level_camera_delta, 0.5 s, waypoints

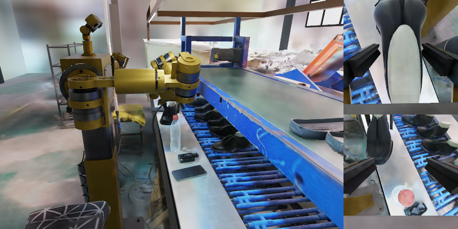R 22 405 1202, 25 74 63, 96 -14 -23, 91. L -3 509 1434, -9 91 -41, -98 -1 21, 82. Camera 644, 0 34 94, 100 0 0

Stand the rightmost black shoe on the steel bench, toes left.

R520464315468511486499 L501497498499500499459
